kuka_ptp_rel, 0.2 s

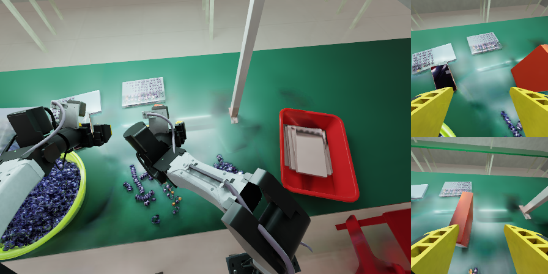R joints 39 104 70 -2 43 20, 446 -16 181, 89 -16 -43, -13 -99 8, 72. L joints 6 100 73 -14 20 13, 490 221 186, 75 -27 -60, -31 -95 3, 94. Camera 68 -68 705, 50 -11 -86, -21 -98 0

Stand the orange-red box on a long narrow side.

R: PTP_REL {A1 -0.04, A2 -0.11, A3 0.30, A4 -0.43, A5 -0.49, A6 -0.12}
R: GRIP(71.7)
L: GRIP(93.9)
